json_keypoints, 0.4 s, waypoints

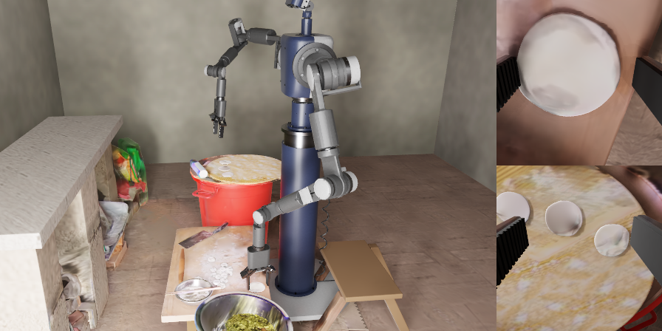R 357 -415 433, 9 3 -100, 33 -95 0, 72. L 237 339 2, 0 -8 -100, -98 -19 2, 75. Camera 439 1839 1084, -10 -93 -34, -99 11 0
{"right": {"points": [347.1, -418.6, 552.1, 342.4, -371.2, 432.7, 372.5, -458.5, 432.5]}, "left": {"points": [237.3, 349.6, 121.6, 190.8, 330.4, 2.8, 283.9, 348.5, 1.3]}}

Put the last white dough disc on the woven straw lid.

{"right": {"points": [347.0, -418.7, 552.1, 341.9, -370.2, 432.6, 372.8, -459.5, 432.5]}, "left": {"points": [217.5, 345.3, 121.4, 170.1, 325.6, 3.1, 263.0, 344.0, 0.7]}}
